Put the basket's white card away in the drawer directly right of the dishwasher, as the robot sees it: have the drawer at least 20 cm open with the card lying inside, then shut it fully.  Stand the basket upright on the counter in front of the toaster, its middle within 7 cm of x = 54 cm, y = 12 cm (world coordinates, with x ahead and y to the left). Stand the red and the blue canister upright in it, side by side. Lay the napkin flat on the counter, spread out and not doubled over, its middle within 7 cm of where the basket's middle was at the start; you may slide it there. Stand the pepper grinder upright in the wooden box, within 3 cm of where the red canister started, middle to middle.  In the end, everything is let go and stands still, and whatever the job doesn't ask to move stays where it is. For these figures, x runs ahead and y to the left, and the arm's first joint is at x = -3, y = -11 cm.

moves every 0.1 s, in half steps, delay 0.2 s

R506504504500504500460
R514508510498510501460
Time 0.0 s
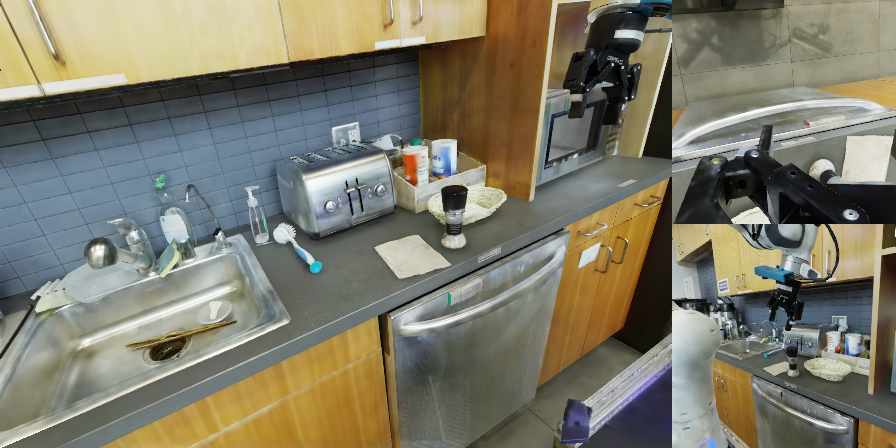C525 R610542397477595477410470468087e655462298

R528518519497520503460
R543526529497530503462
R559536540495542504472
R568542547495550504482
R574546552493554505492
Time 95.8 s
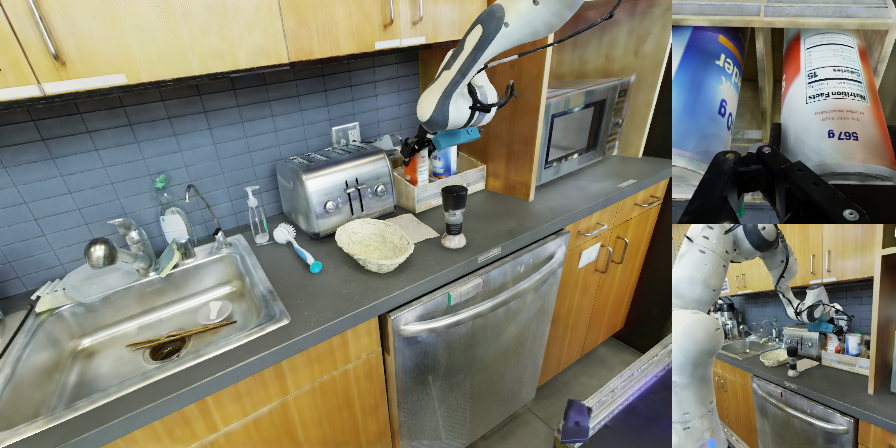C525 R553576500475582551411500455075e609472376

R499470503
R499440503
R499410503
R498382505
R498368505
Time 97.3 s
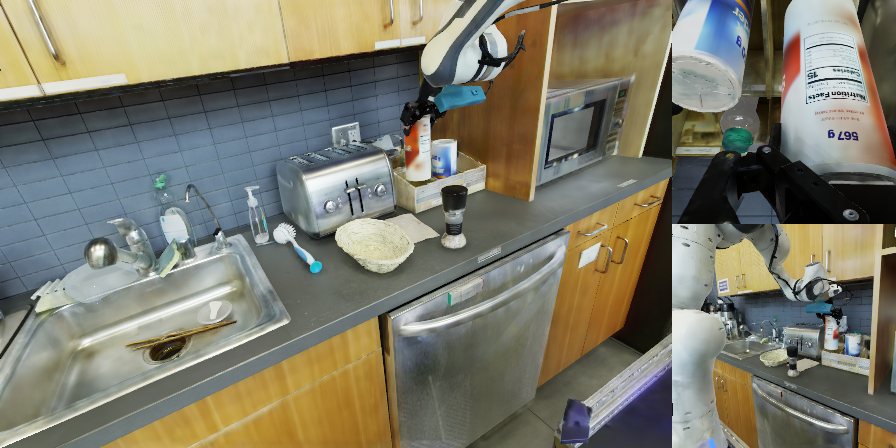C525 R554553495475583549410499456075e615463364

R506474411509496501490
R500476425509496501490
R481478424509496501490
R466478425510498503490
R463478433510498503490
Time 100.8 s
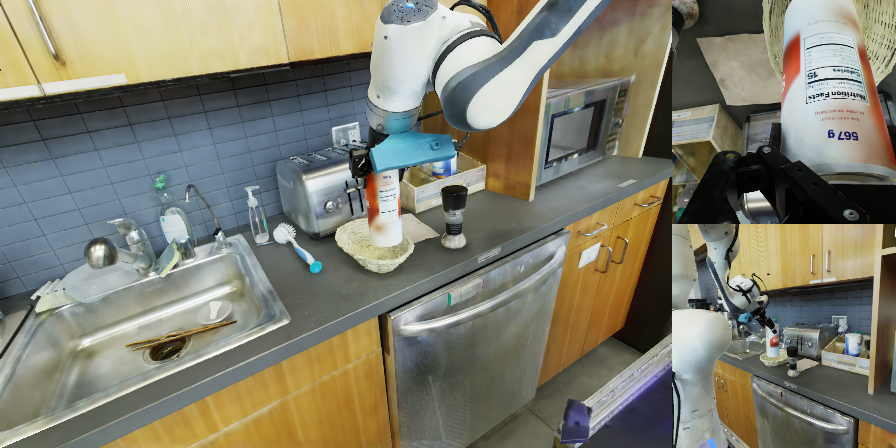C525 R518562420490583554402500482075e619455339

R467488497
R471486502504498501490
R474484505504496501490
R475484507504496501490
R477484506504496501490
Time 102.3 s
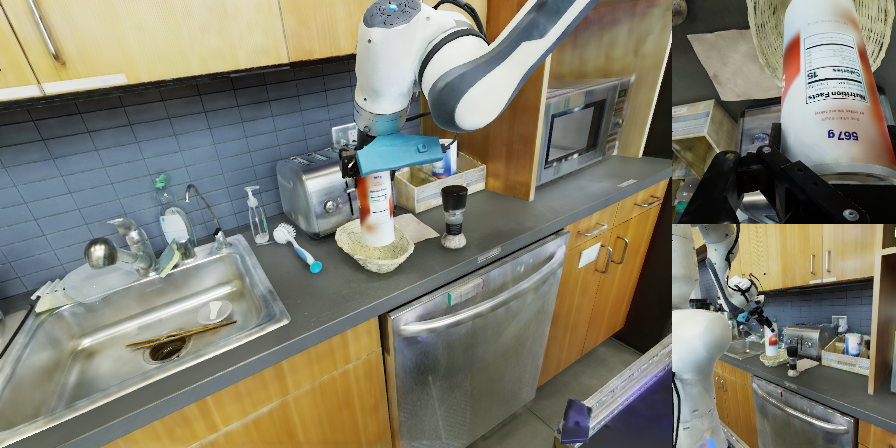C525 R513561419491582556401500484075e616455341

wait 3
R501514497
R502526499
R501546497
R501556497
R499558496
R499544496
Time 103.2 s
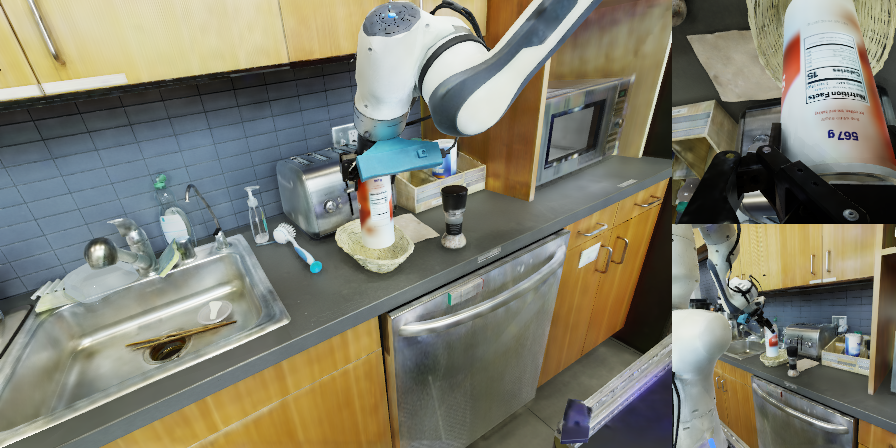C525 R513563419491582557401501484075e615456342

R501536496
R501530496
R501526497
R501524497
R503524497
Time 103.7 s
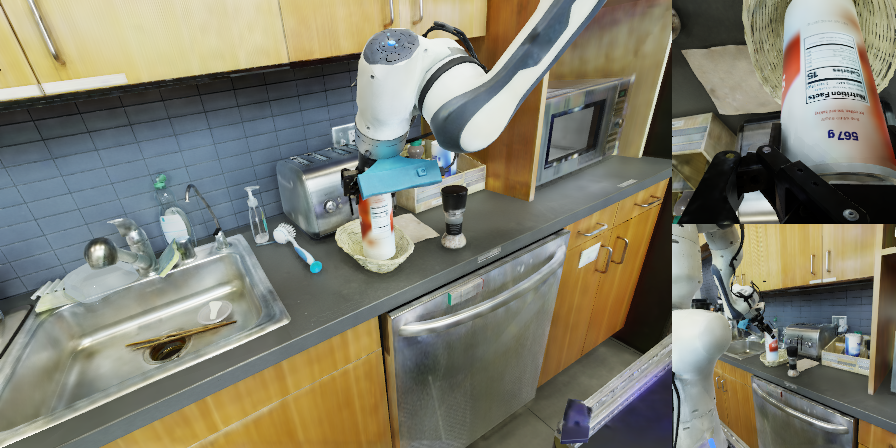C525 R513570419492582557401501484075e612457345

R503524497
R503526497
R503524497
R503518497
R503514497
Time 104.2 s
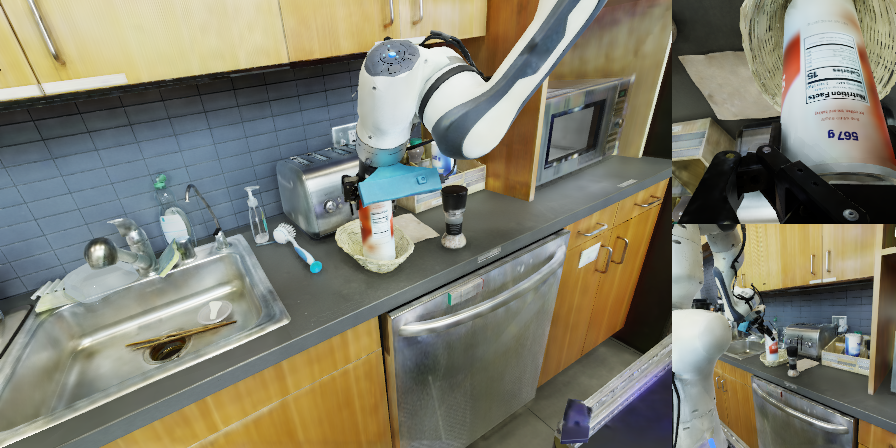C525 R513574419492582557401501484075e610458346

R503508497
R503506497
R503506497
R503506497
R504506499
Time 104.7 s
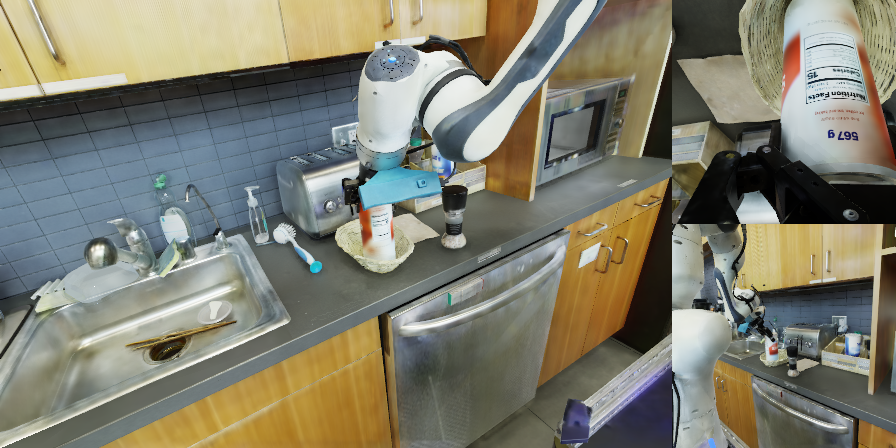C525 R513575419491582557401501484075e610458347

R506506498
R504504499
hold
R501500496
R501500496
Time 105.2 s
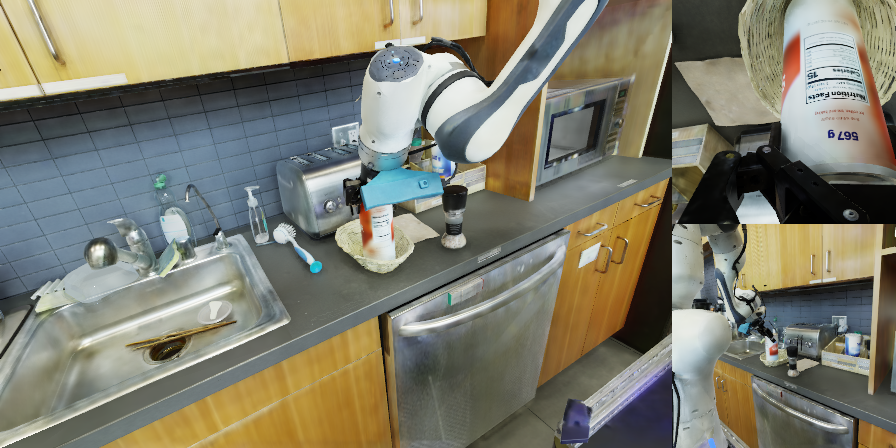C525 R513576419490582556401500484075e610458347

R501500496
R501500496
R501500496
hold
hold
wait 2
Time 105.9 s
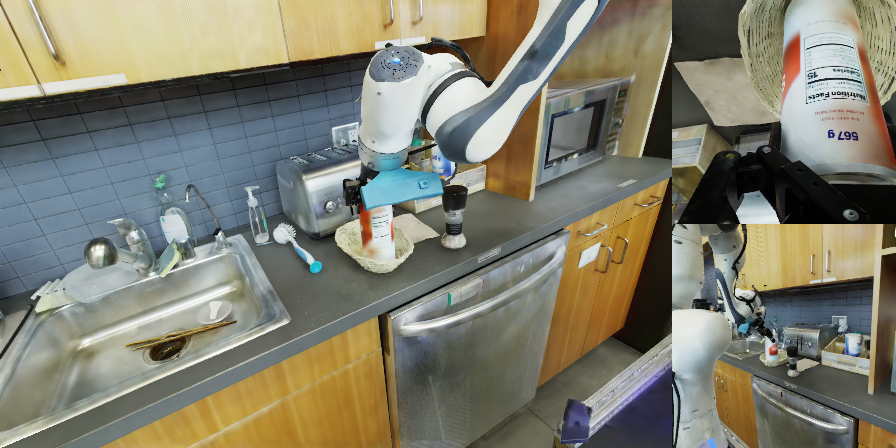C525 R513576419490582556401500483075e610458347

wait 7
R502502499
R502502499500500500514
R502502499500500500512
R502502499500500500512
R502502499500500500505
hold
hold
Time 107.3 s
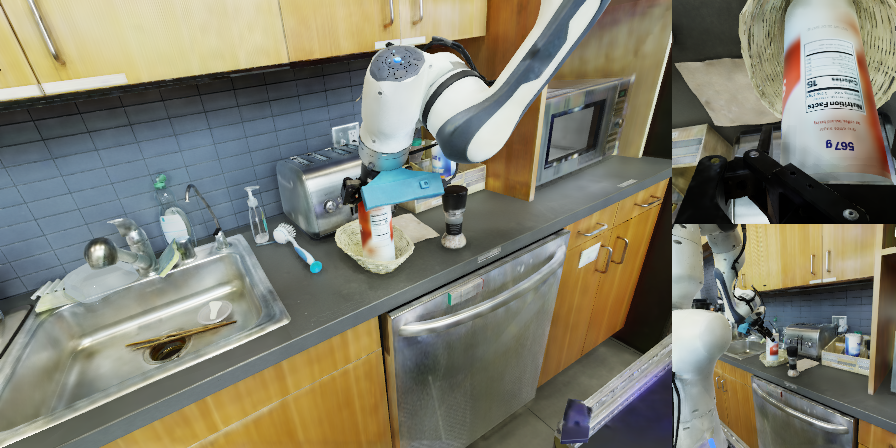C525 R513575418490582556401499483087e610458346

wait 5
R500490494
R501478485
R502458471
R508442459
R515422441
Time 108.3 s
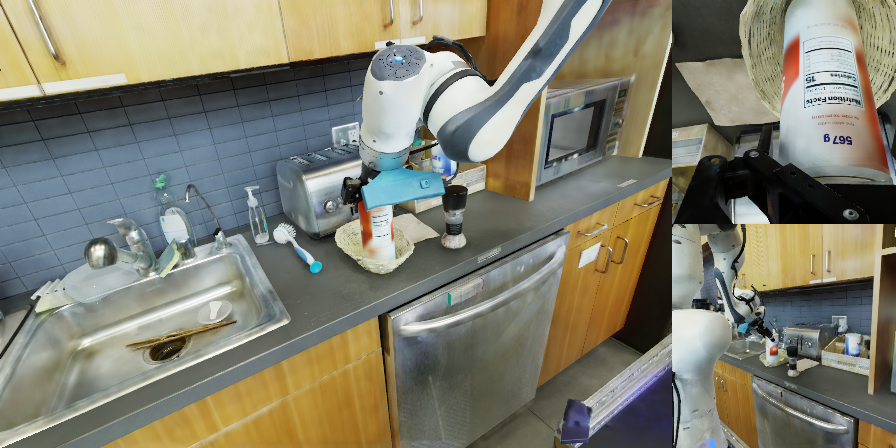C525 R513575418490582557401499483087e611457345

R519406429
R528410432
R536420442
R554446461498500494500
R567468480495500493500
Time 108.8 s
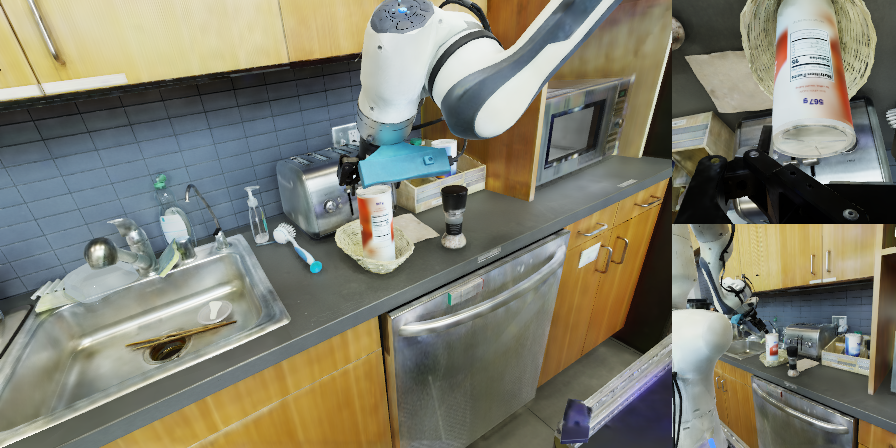C525 R513561409489581557401497484087e619454337

R582490498493498494493
R593504511492498495493
R587508517492498496500
R586510520491498499500
R587510521492496501500
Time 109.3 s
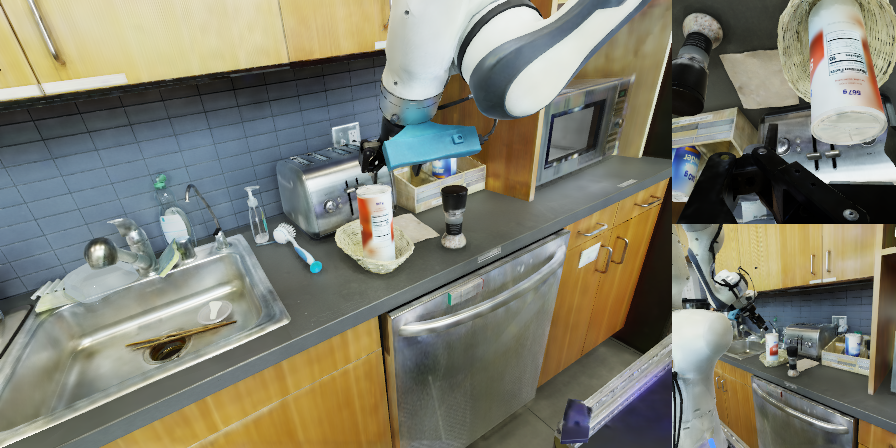C525 R525556408492582557401500486080e629453329

R591510522492496501500
R572506516494496500500
R574504516494496500500
R575504517494496500500
R580506522492496503500
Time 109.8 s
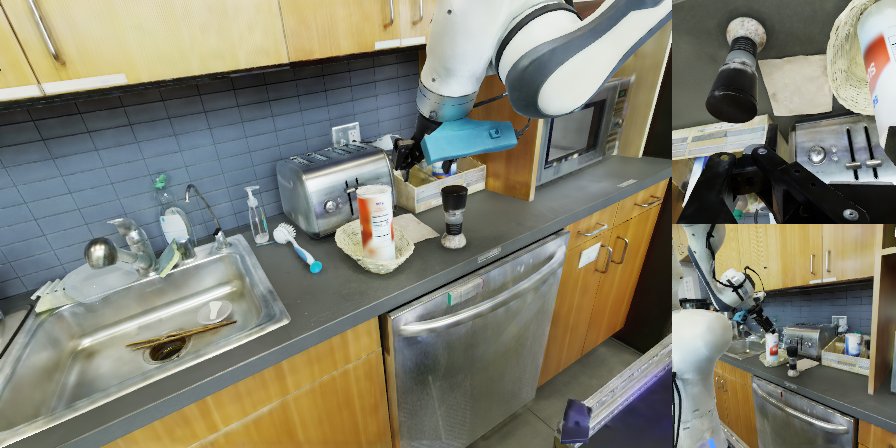C525 R541559412493584554401501486080e637453326

R569504519494496502500
R561502516494496502500
R552500513496496501500
R545500513496496501500
R541500513
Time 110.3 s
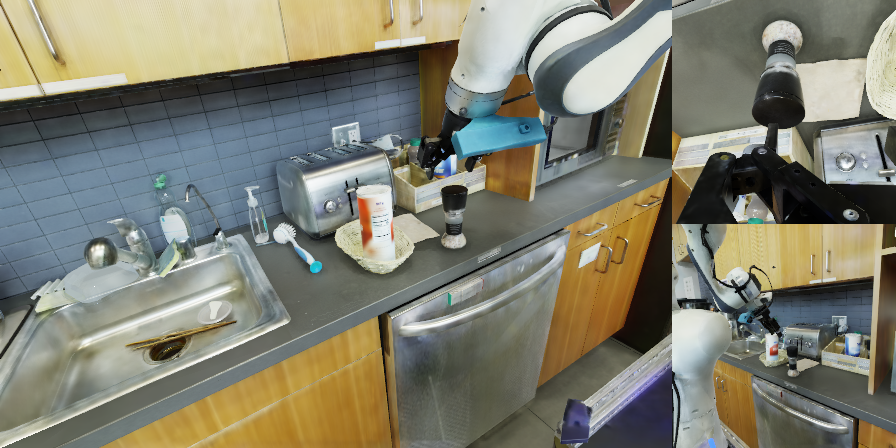C525 R554561416494585552401501487080e643454322

R535498513
R524496508
R520496508
R518496508
R519496510496496501500
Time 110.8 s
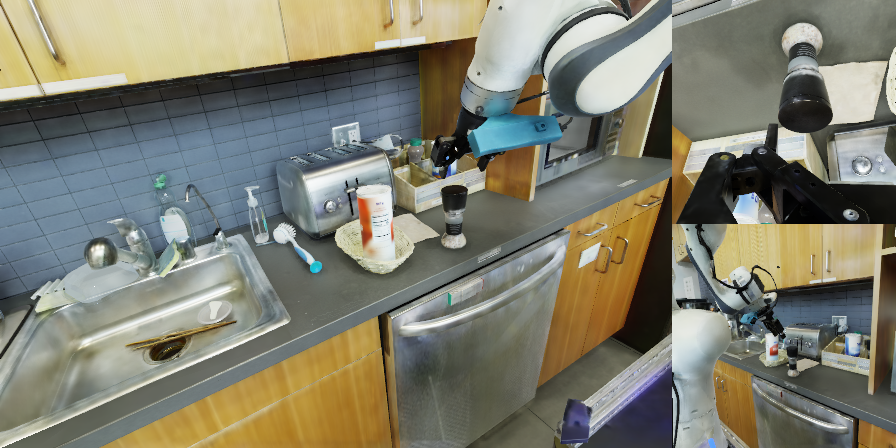C525 R560562417494586551401501487080e646454320

R522496513
R522494513
R514494510
R509494507
R504494505
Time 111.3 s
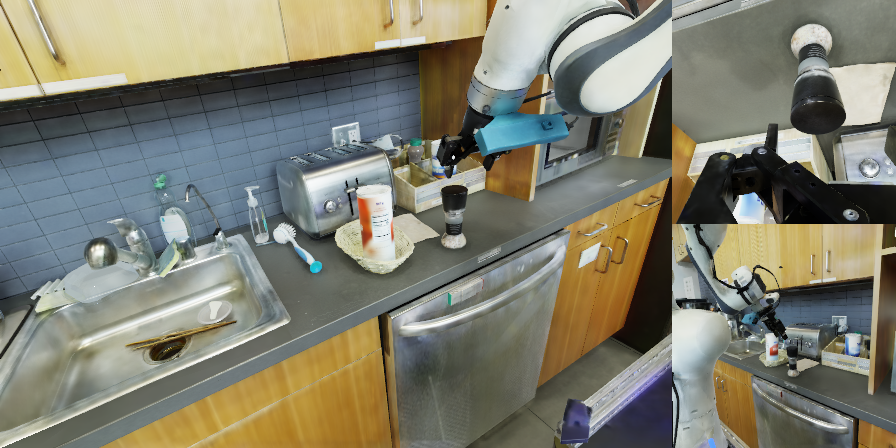C525 R563562418494586550401501487080e647454320

R504494505
R504494505
R502492506
R502494506
R501496504
hold
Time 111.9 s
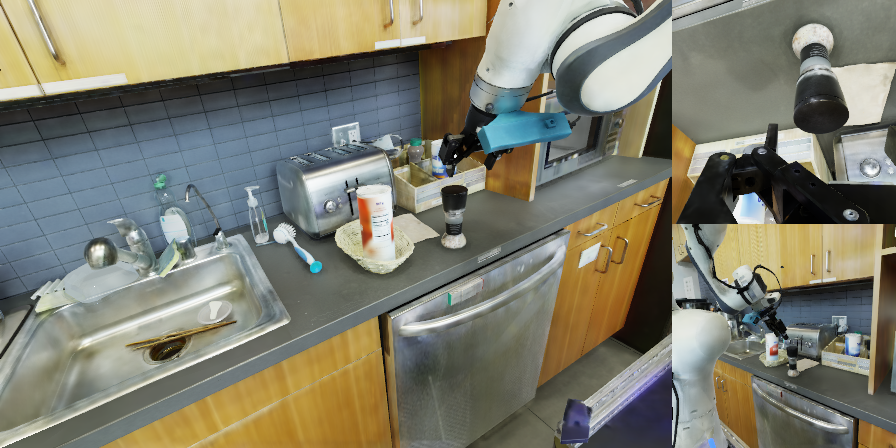C525 R564562419493587549401500486080e648455319

hold
hold
hold
hold
hold
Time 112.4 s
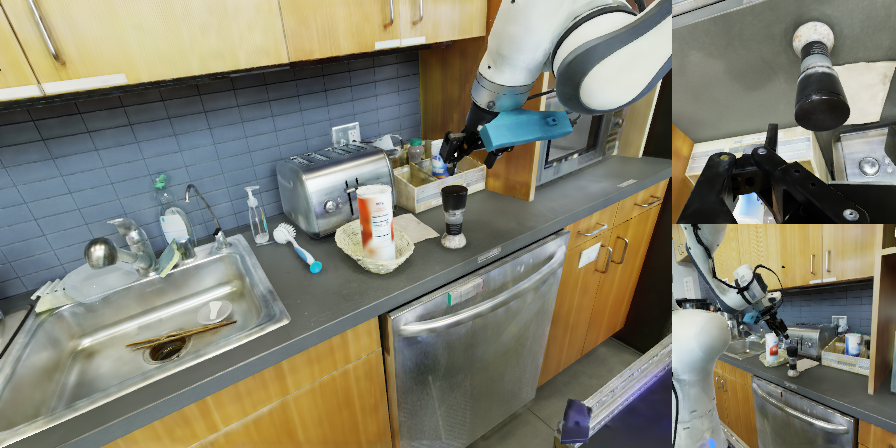C525 R564562419492587549401500485080e648455319

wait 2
R498512507
R497522514
R493546526
R487568541
R484582549
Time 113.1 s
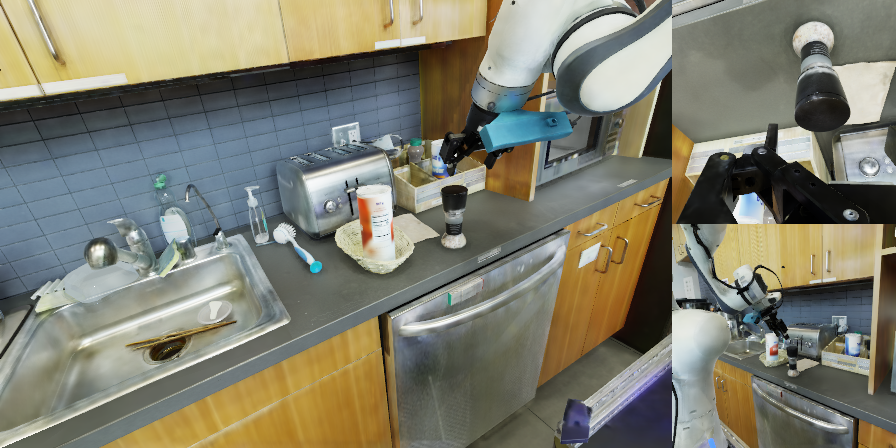C525 R564562420492587549401499485080e646454319

R480584550
R477570547
R476558545
R477548541
R480540537
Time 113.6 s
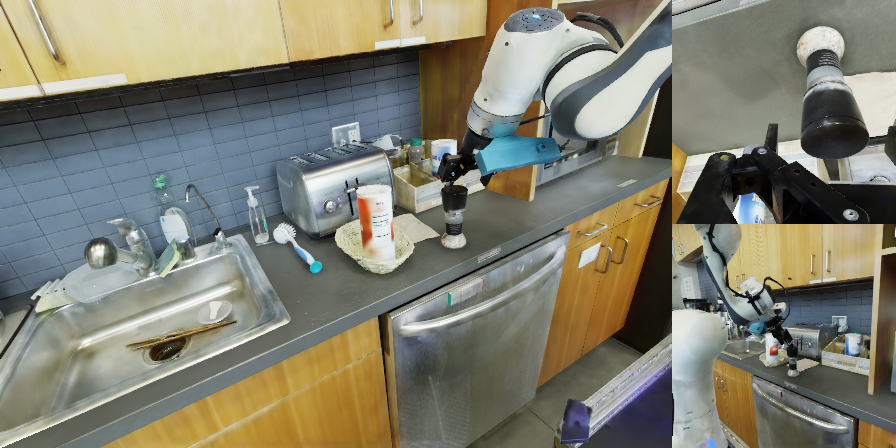C525 R564574425492587549401500485080e636453328

R482534532
R482526528
R484524525
R485524523
R485524523
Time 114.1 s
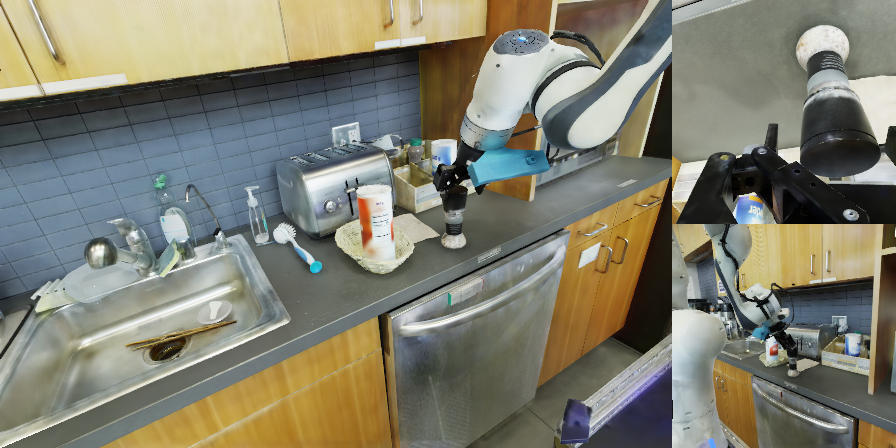C525 R563580429493587549401500485080e631453336

R486526524
R487522522
R486518520
R487514517
R488510515
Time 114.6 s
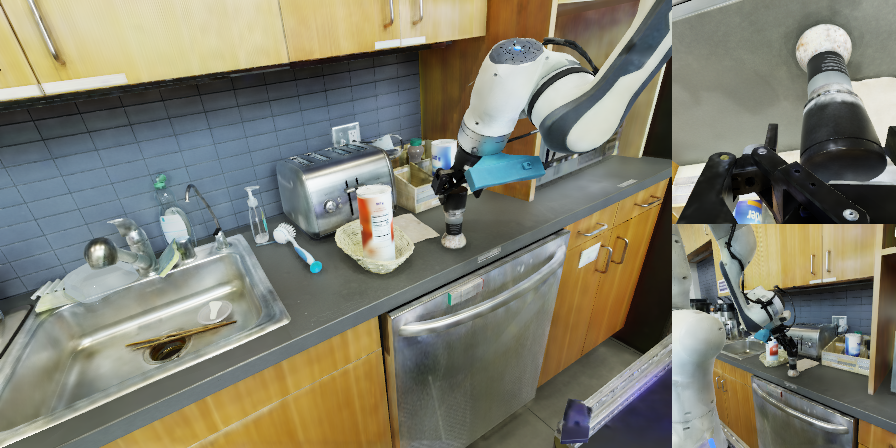C525 R563582430493587549401500485080e628453339

R488508513
R490508512
R491508510
R493508509
R496504506
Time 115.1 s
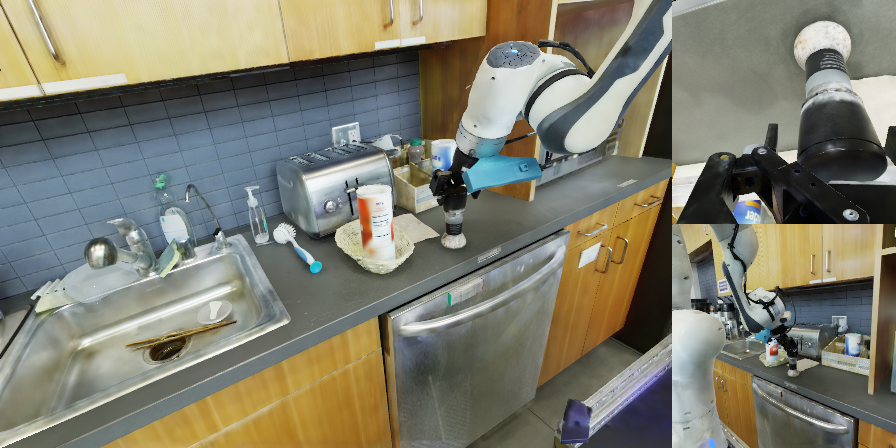C525 R562583431493587549401500485080e627454341

hold
hold
R501498497
R503498497
R503498497
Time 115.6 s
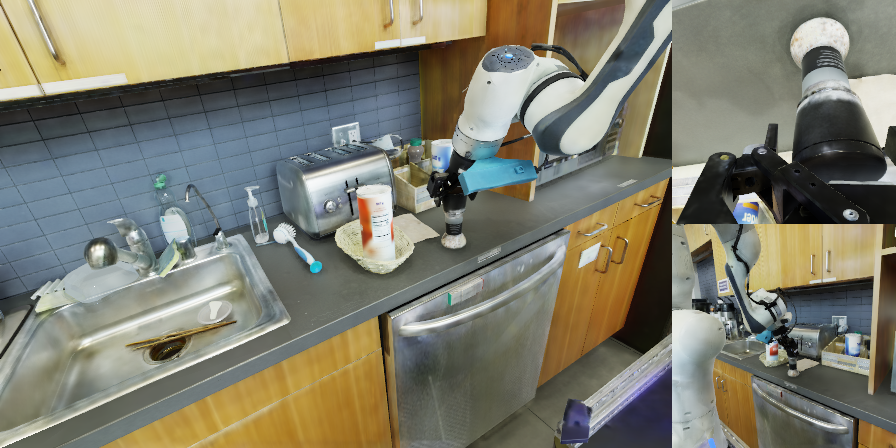C525 R561584432493587549401500485080e626454343

R503498497
R503498497
R503498497
R503498497
R503498497
R503498497
R503498497
R503498497
R503498497
R503498497
R503498497
R502498499
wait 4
R500500500500500500460
R500500500500500500460
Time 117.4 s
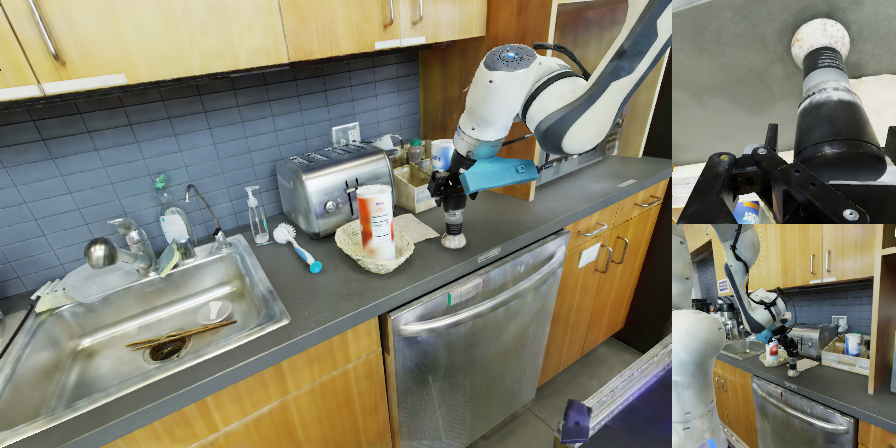C525 R561584432492587549401500485080e626454342

R500500500500500500460
R500500500500500500460
R500500500500500500460
R500500500500500500460
R500500500500500500460
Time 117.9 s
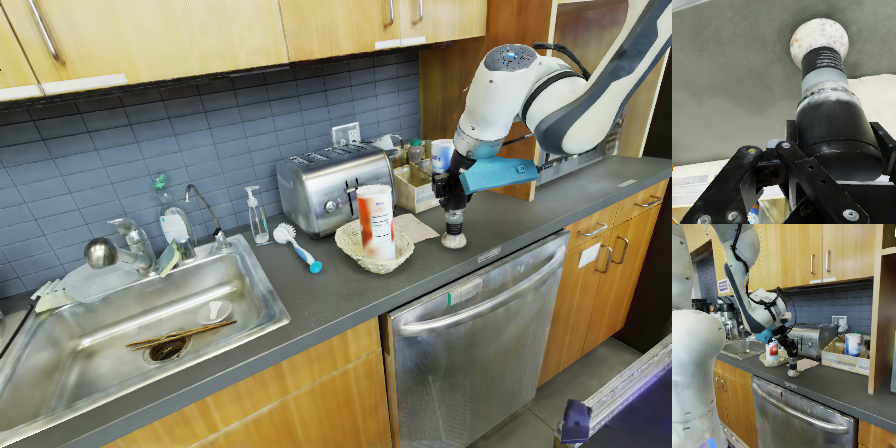C525 R561584432492587549401500485055e627454342

R500500500500500500460
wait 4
R501488502
R501474502
R499444503
R498416505
R496390508
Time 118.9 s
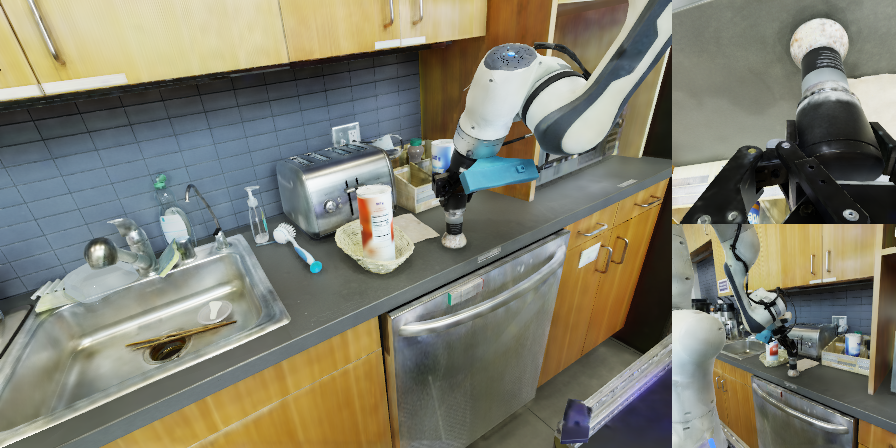C525 R561583432492587549401499486055e627454341

R498376507
R498386518
R498400529501496497490
R493426556499494496490
R488446577497492497490
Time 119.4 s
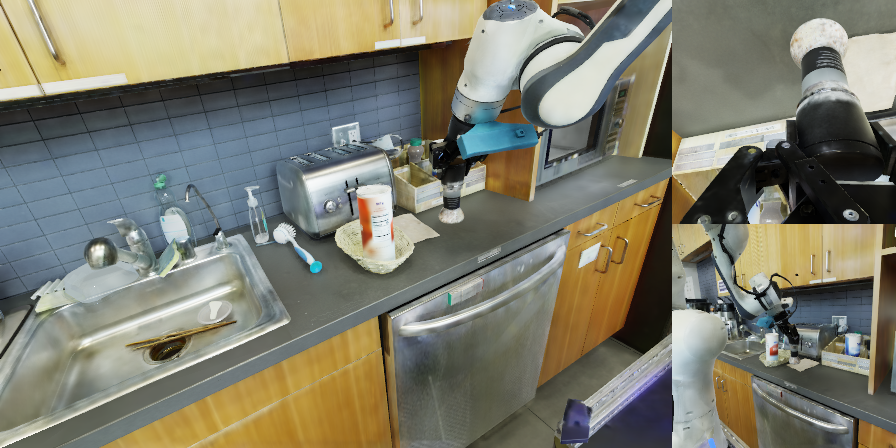C525 R561566435492586550401499486055e634453332

R484468568497492497490
R478484578497492497490
R472496587496492495490
R466498600497492497490
R464498611497492497490
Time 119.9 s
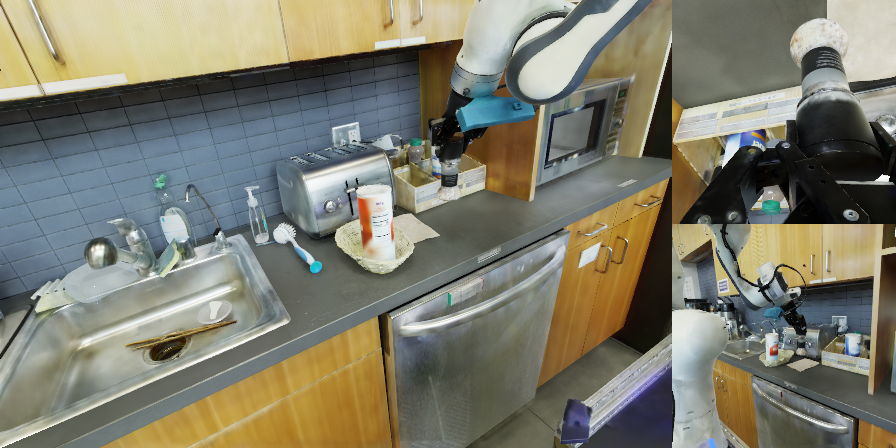C525 R562557445490586551401499484055e635453333

R462500616497490499490
R459500620497490499490
R462502593499490498490
R462502593499490498490
R460502595500490500490
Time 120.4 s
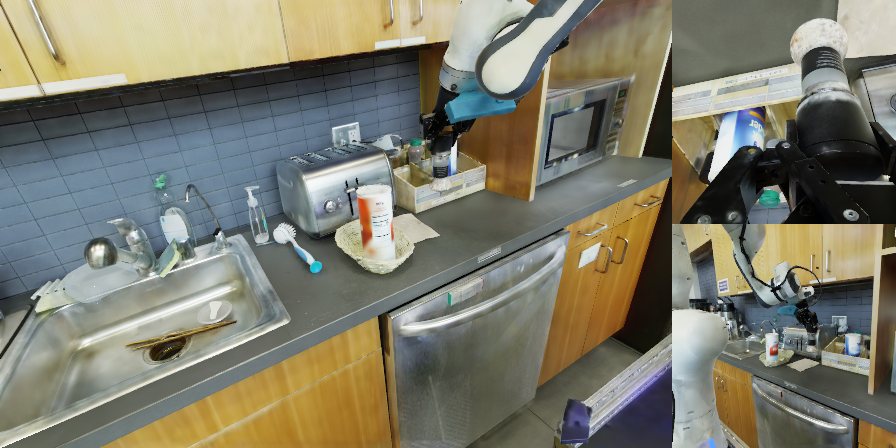C525 R561556462490587549402499481055e628454343

R463500607500490500490
R467500589500492500490
R469504595500492500490
R468504599500492500490
R470504605499490498490
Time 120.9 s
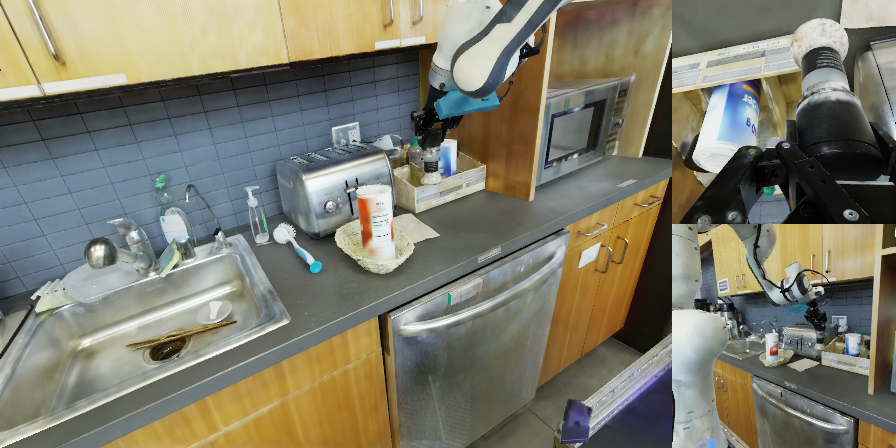C525 R558556475488587548402499478055e621457353

R473504589501492497490
R471506579499492498490
R469508567497492499490
R468506559497492499490
R471504553497494499490
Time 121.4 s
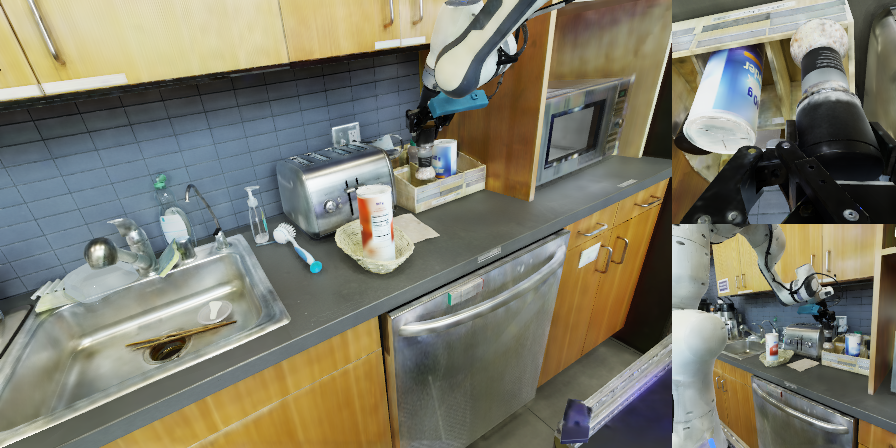C525 R557556489487586549403500475055e616461361

R472504546497494499490
R474504535496494499490
R475504530496494499490
R474504529496494499490
R474504529496494499490
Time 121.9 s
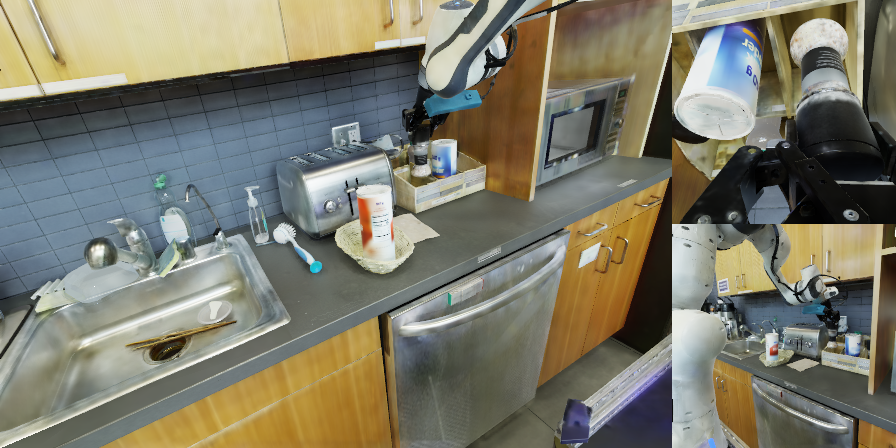C525 R556556496487586550403500474055e614464366

R474506529496494499490
R476506528496494499490
R476506522496494499490
R476506517496496499490
R477506513
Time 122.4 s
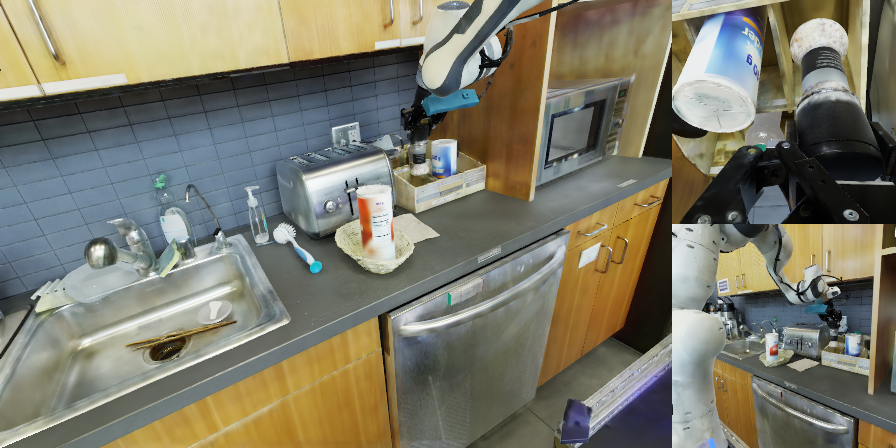C525 R556556499487586549404500473055e613465368

R478506510
R477506508
R477506508
R479504508
R486504507
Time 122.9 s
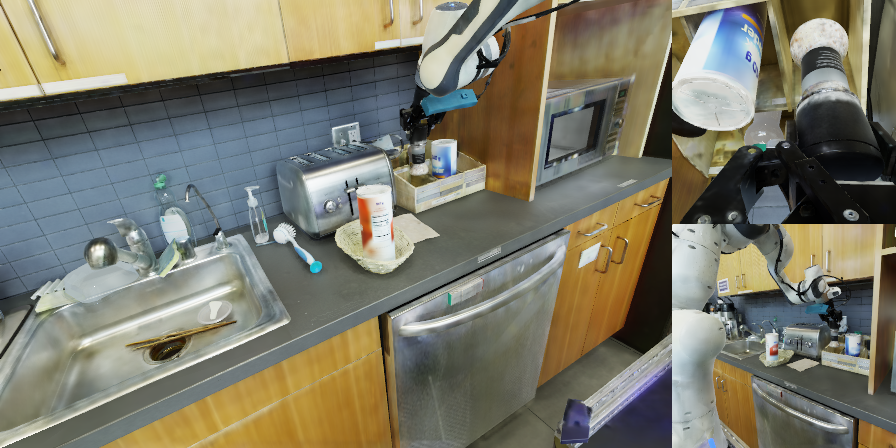C525 R555557500487586549404500473055e612466369

R493502505
hold
hold
R504498499
R503498497
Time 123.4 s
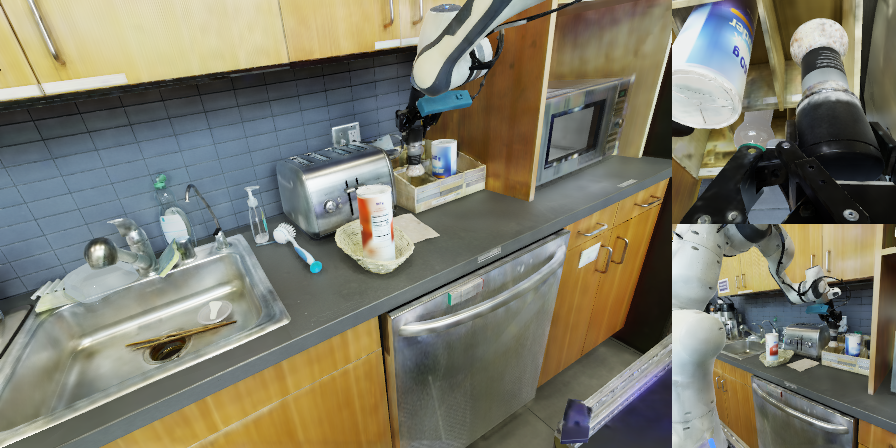C525 R552557501486587547404500472055e611467370

R503498497
R503498497
R503498497
R503498497
R501498496
R501498496
R501498496
R501498496
R501498496
R501498496
R501498496
R501500496
R501500496
R501502496
R502502495
R502514495
R501524497
R501546497
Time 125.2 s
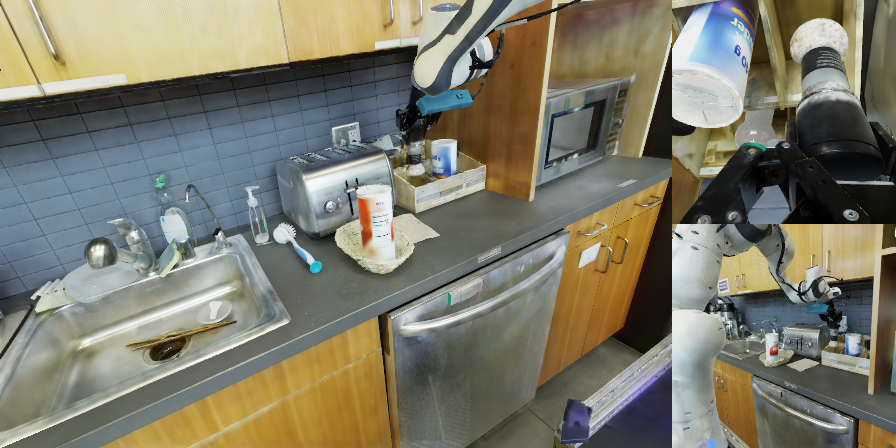C525 R553557501486587547404500472055e611467370

R499564503
R496580506
R493586511
R493572515505500502490
R494562517505500502490
